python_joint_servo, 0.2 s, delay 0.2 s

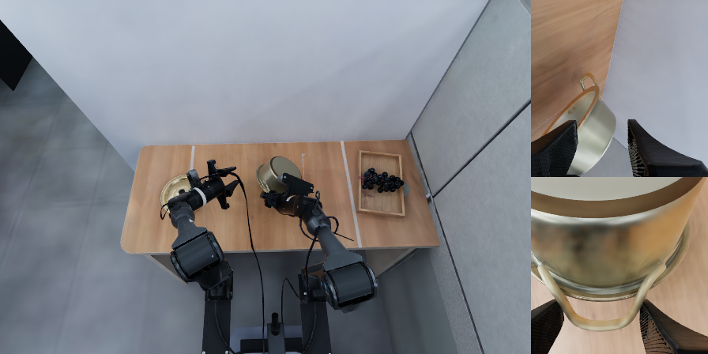R joints 15 67 -29 31 28 9, 240 -28 97, 45 38 -81, -15 -86 -49, 62. L joints 29 77 -29 -84 61 2, 306 111 160, 71 -59 -39, 61 23 76, 43. Camera -196 -21 1037, 49 3 -87, 1 -100 -2
right.servo_j([0.260, 1.169, -0.506, 0.541, 0.490, 0.159])
right.gripper.move(0.062)
left.servo_j([0.506, 1.345, -0.513, -1.462, 1.065, 0.035])
left.gripper.move(0.043)

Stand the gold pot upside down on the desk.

right.servo_j([0.308, 1.115, -0.361, 0.256, 0.304, 0.094])
right.gripper.move(0.022)
left.gripper.move(0.044)
